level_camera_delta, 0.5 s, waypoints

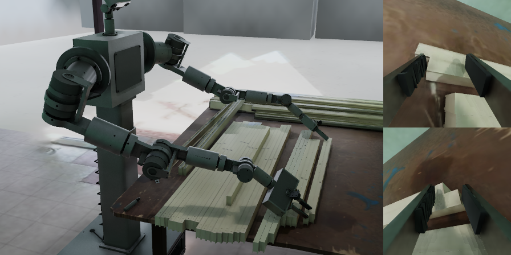R 438 854 1407, 79 60 -15, -47 43 -77, 33. L 742 854 2180, 71 58 -39, -28 -28 -92, 50. Camera 909, 0 34 94, 100 0 0

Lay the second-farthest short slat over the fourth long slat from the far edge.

R499493503487491502499 L498492497508507495499
